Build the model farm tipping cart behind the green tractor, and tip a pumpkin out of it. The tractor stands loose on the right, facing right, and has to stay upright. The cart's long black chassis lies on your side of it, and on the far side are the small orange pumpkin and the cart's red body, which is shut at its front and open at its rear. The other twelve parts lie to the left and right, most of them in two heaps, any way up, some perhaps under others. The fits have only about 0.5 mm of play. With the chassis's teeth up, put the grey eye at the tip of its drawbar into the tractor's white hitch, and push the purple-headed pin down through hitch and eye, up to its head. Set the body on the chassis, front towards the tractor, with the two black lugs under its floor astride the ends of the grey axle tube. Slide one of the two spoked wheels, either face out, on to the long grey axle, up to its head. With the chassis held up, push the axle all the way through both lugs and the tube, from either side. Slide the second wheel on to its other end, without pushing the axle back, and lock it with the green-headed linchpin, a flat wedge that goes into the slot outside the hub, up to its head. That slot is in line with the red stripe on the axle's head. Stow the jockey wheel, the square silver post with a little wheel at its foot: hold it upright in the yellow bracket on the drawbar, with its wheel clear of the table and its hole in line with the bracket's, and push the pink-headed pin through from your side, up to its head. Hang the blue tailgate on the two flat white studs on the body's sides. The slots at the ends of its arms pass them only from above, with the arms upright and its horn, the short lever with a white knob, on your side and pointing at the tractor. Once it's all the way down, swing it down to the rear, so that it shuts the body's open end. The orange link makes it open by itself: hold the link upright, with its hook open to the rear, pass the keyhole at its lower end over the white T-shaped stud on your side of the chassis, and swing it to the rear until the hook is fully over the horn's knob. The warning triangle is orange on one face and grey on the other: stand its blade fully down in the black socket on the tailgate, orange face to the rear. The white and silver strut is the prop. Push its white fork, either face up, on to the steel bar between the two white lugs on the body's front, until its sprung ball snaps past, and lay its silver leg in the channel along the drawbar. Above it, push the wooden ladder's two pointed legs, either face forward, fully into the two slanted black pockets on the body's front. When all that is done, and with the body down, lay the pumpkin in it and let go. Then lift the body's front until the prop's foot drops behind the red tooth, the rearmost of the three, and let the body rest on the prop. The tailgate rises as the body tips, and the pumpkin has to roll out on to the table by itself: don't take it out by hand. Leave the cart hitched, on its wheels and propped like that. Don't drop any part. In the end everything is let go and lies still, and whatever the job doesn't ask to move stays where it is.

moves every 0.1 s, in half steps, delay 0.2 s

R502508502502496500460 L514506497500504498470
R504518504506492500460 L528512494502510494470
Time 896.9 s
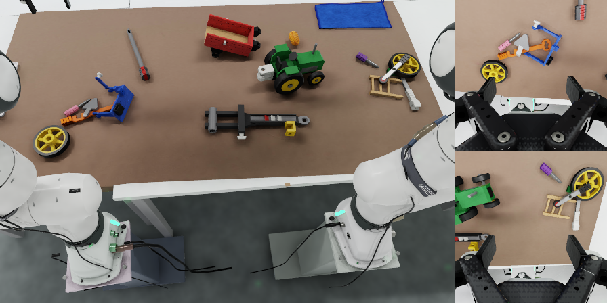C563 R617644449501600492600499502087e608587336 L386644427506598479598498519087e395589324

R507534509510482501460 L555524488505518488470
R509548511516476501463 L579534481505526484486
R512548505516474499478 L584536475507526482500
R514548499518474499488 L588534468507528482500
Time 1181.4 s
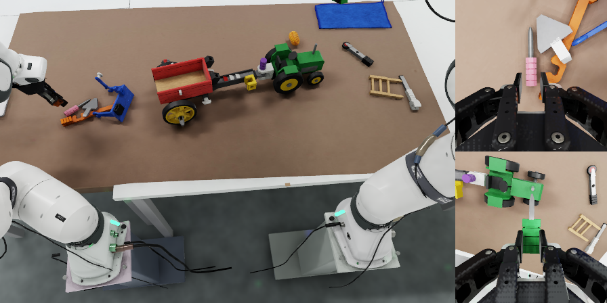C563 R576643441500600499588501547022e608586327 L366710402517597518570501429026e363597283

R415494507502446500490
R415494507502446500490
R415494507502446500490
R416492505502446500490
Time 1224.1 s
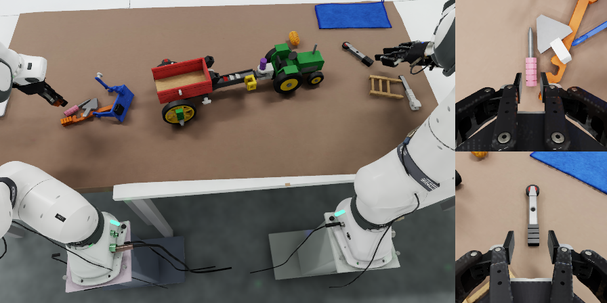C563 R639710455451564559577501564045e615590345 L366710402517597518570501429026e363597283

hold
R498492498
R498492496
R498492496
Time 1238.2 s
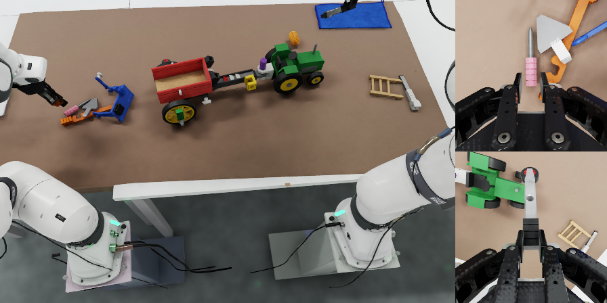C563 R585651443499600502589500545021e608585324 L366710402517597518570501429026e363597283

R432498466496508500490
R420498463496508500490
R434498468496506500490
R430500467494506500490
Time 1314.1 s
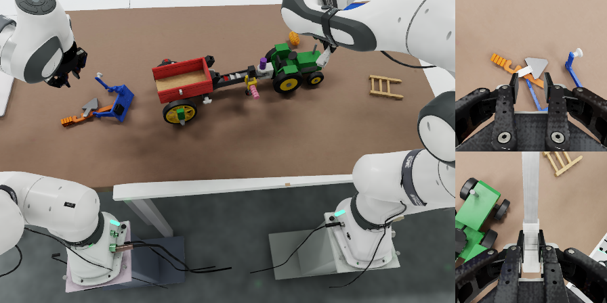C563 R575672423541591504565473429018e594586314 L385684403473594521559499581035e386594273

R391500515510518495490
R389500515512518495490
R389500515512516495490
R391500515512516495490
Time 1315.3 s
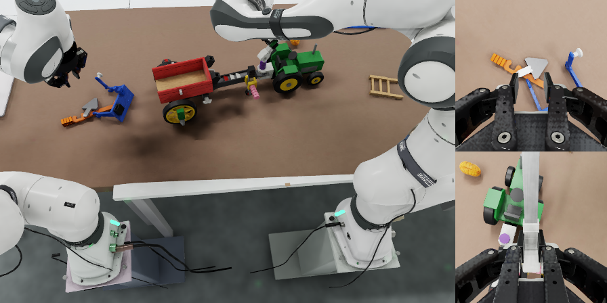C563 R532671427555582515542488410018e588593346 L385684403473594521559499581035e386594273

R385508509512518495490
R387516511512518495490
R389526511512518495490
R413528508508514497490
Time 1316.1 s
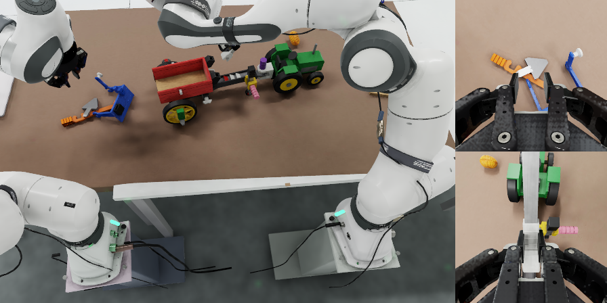C563 R507675429560578519529501404018e570609362 L385684403473594521559499581035e386594273

R480542499
R480538497
R476536496
R474534496
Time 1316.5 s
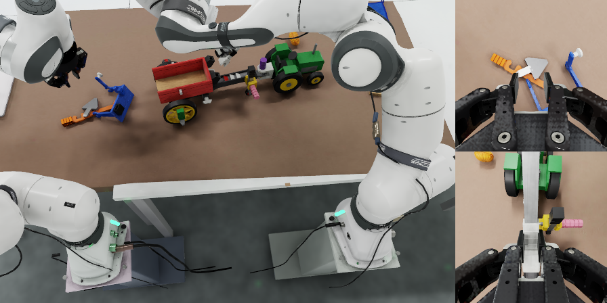C563 R506680429561578517527500404018e568612364 L385684403473594521559499581035e386594273

R474530496
R472528496
R472526498
R474524498
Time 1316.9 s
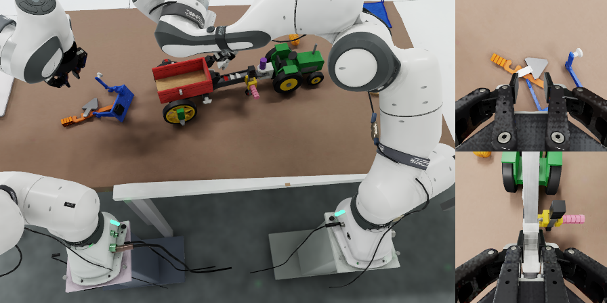C563 R505684428561577517527500404018e567614364 L385684403473594521559499581035e386594273

R474522500
R476520500
R478518501
R480514501
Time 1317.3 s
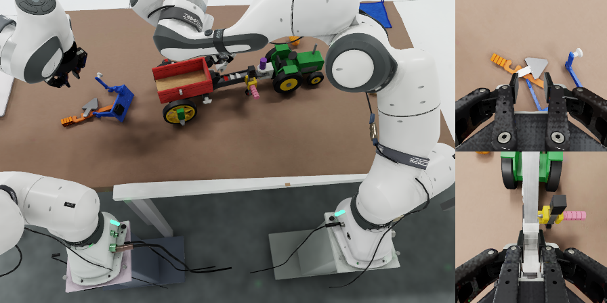C563 R503686428561577517527500404018e566615365 L385684403473594521559499581035e386594273

R480514501
R482512501
R482512501
R484510499
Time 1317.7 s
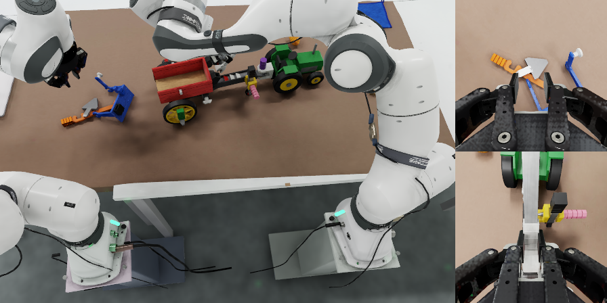C563 R503686428561577517527500404018e565615365 L385684403473594521559499581035e386594273

R488508499
R494504502
hold
R504498502
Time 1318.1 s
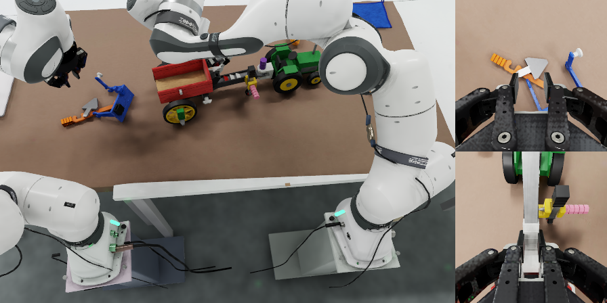C563 R501688427561577518528500404018e564617365 L385684403473594521559499581035e386594273

R504496500
R504496498
R504498498
R504498498
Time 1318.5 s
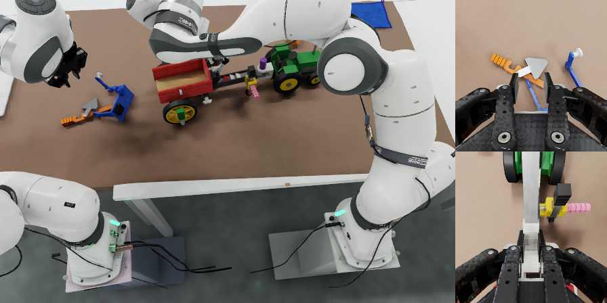C563 R500688428561578518528501404018e563617365 L385684403473594521559499581035e386594273

R504498498
R504498498
R504498498
R504498496
R504498496
R506498496
R506498494
R506498494
R506498494
R506498494
R504498494
R504498496
R502496496
R502498496
R500500498
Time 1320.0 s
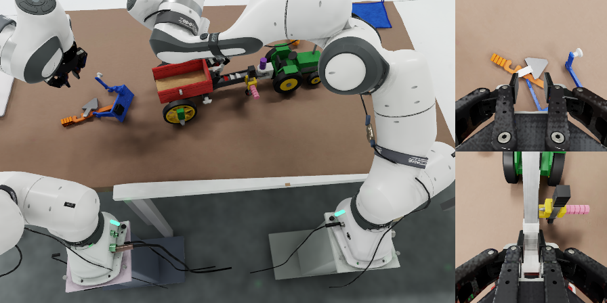C563 R501688428561577518528500404018e564617365 L385684403473594521559499581035e386594273

hold
hold
R496502500
R496502500
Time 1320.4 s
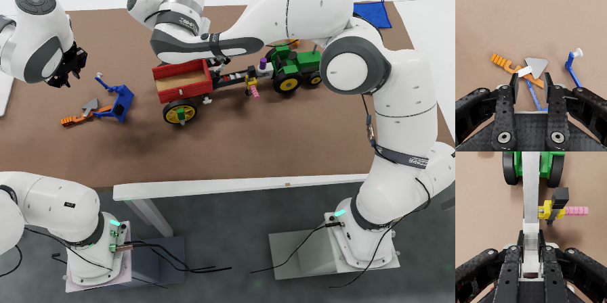C563 R501687427561577518528500404018e564616365 L385684403473594521559499581035e386594273

R496502500
R496502500
R496502500
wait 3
R496502502
R496502502
R496504504
R494504504
R494504504
R494506504
R494504504
R494504504
R494504504
R494504504
R494504504
R494506504
R494506502
R494506500
R496502500
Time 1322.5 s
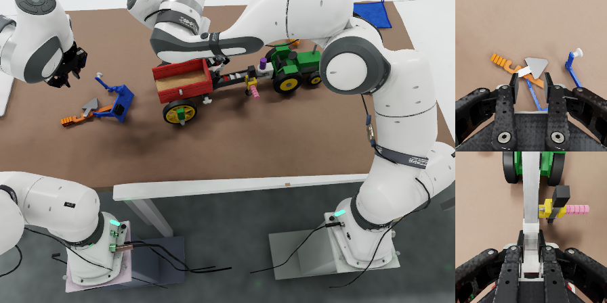C563 R501688428560578518528500404018e564617365 L385684403473594521559499581035e386594273

hold
hold
R504496500
R504496500
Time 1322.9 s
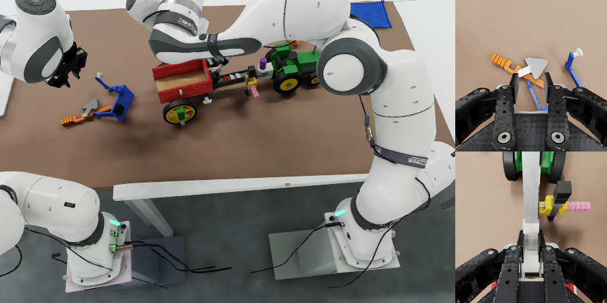C563 R500689428560578518528500404018e563618365 L385684403473594521559499581035e386594273

R506498500
R504498500
R504498500
hold
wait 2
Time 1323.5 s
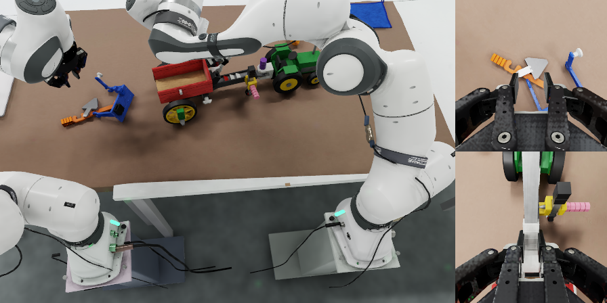C563 R500688428561578517528500404018e563618365 L385684403473594521559499581035e386594273

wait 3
R500500500
R498502498
R496506498
R494508498
R494510498
R492512497
R492512499
R494512500
R494510502
R496508502
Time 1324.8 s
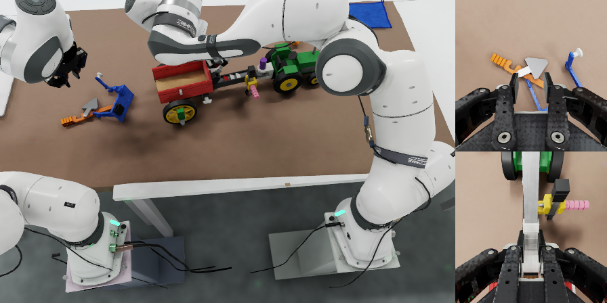C563 R499689427561577517528500404018e562618365 L385684403473594521559499581035e386594273

R496508502
R496508502
R496508502
R496508502
R494506502
R494502502
R494500502
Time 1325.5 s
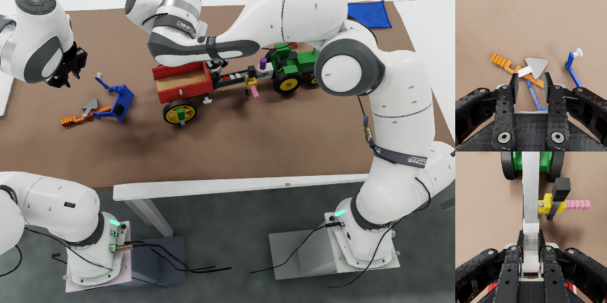C563 R499690427561577518528500404018e562618365 L385684403473594521559499581035e386594273

hold
hold
hold
hold
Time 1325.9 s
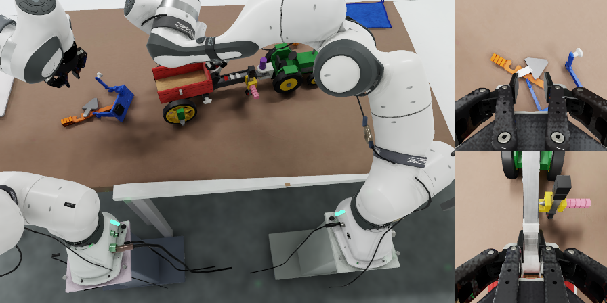C563 R499690427561577518528500404018e562619365 L385684403473594521559499581035e386594273

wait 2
R500502500
hold
R498504500
R496508500
R494510500
R492512497
R490512497
R488512497
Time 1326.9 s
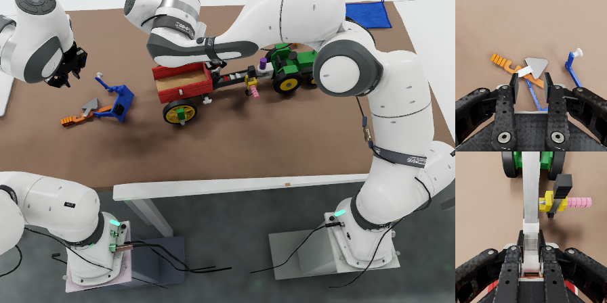C563 R498691427561577518528500404018e561619365 L385684403473594521559499581035e386594273

R486512495
R486512495500500504490
R490514497497500514490
R494516498495500522490
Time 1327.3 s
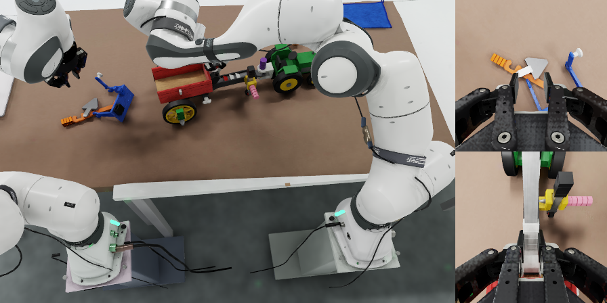C563 R498692427561577518528500404018e561620365 L385684403473594521559499581035e386594273

R500518498492502534490
R510514499489502543490
R514514499489500551490
R516514495489500553490
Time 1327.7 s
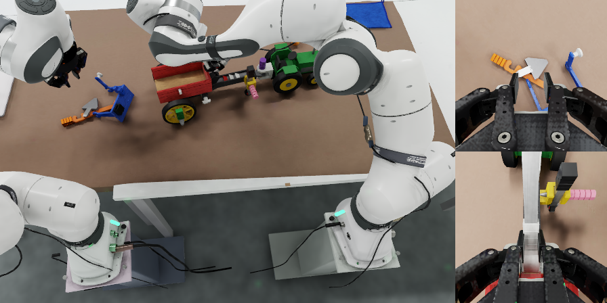C563 R497694427555582515528499404018e564618366 L385684403473594521559499581035e386594273

R517514489489498551490
R519514485491498548490
R517514483491496548490
R517514481491498548490
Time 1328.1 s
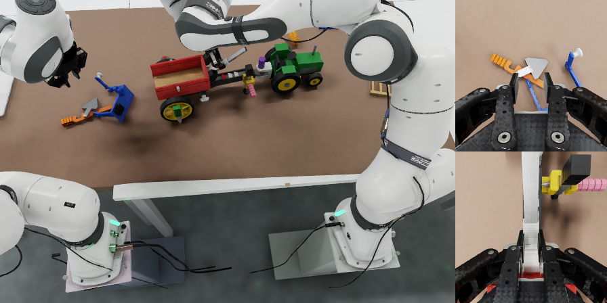C563 R497696429533594507526498403018e577610367 L385684403473594521559499581035e386594273

R515514481491498548490
R515514481491498548490
R513514481491498548490
R511512481491500546490
